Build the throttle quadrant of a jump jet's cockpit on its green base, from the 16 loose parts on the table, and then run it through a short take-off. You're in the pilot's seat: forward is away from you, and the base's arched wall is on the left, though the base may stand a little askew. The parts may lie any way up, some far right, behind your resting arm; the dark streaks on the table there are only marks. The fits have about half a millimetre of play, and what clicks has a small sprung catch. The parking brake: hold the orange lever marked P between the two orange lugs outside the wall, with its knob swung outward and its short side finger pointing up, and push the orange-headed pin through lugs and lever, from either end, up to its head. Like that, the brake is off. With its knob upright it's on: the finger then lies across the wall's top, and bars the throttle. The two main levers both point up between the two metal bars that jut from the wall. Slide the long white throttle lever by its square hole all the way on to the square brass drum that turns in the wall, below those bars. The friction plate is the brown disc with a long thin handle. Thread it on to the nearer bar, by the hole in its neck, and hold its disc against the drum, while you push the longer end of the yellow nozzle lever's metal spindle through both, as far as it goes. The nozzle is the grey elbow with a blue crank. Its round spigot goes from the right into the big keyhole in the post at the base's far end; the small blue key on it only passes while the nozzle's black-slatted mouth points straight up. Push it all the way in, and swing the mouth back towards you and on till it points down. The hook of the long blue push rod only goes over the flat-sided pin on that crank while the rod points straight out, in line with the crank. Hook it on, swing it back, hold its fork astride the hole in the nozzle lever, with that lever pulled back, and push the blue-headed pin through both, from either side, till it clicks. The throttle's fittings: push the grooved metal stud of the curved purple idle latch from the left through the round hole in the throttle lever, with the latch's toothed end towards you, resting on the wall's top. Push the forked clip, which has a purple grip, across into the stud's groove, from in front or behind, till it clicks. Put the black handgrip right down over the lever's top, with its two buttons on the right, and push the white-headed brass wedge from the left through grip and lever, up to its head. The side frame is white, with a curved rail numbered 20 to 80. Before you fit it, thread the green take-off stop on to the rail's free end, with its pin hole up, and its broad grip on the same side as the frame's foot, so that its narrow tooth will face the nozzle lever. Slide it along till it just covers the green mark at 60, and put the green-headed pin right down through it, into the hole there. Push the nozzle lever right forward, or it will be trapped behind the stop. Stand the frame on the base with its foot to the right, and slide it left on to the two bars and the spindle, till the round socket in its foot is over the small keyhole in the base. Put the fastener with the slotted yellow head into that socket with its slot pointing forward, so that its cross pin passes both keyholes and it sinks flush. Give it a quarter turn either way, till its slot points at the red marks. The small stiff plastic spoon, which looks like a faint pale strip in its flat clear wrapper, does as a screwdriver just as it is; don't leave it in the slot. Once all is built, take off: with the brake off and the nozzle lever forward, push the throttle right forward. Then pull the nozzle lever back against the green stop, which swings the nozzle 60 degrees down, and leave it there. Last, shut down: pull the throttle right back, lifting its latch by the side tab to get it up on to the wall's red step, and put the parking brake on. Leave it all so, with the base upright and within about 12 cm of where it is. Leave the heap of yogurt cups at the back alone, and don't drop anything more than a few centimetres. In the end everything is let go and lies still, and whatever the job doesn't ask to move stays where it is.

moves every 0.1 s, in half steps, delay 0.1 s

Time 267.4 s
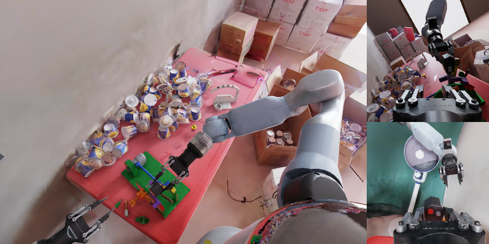C553 R473677310429526435430468564038e608614362 L442669297565526572556549433038e426621167

R499510502
R501514503
R499516504
R501516503
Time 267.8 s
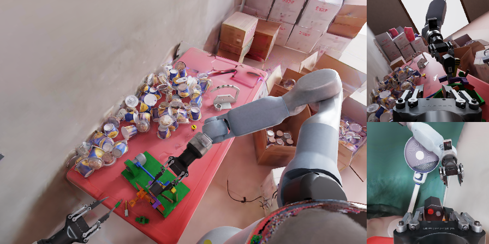C553 R473677310429524434430467563038e607614363 L442669297565526572556549433038e426621167

R500500500500500500490
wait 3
R500502500500500500514
R500502500500500500510
R500502500500500500508
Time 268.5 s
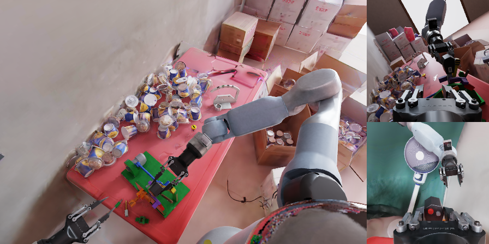C553 R472677310429524434430467563045e606614363 L442669297565526572556549433038e426621167

hold
hold
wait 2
R514496512
R529492525
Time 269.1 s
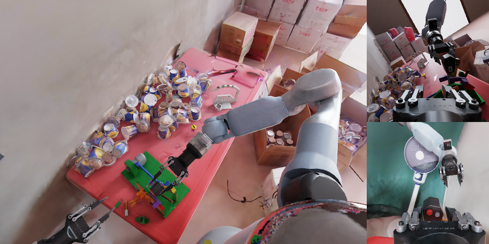C553 R474677310429524433429467563047e608614362 L442669297565526572556549433038e426621167

R529488532
R526486530
R514490519
R500494510
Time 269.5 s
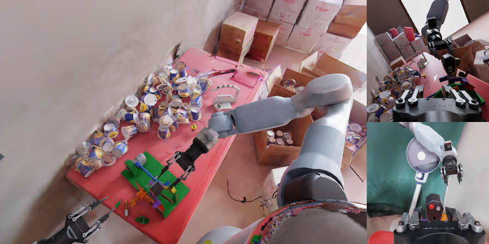C553 R479676316429525434430467563047e614616359 L442669297565526572556549433038e426621167

R499494502
R498494499
R498496499
R499496502
R499496502
hold
hold
R500496500
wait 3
R509482508 L490502510487484498493
R520466516 L481502521476468496493
